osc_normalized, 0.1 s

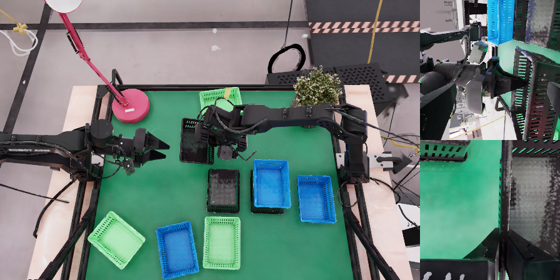R 82 24 109, 4 49 -87, -1 87 49, 3. L 15 162 208, -2 -96 -29, 0 29 -96, 77. Camera -310 -11 1049, 40 4 -92, 2 -100 -3

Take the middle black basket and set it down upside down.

[-0.101, 0.012, 0.048, 0.151, 0.009, 0.003, 1.00, 0.000, 0.000, 0.000, 0.000, 0.000, 0.000, -0.99]
